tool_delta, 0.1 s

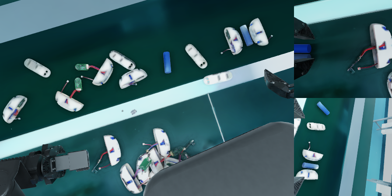R 340 634 211, -43 60 67, 84 0 54, 108. L -261 798 -63, 0 100 0, 15 0 -99, 42. Camera 837, 0 99 16, 100 0 0

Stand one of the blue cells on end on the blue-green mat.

L504499508500500500493
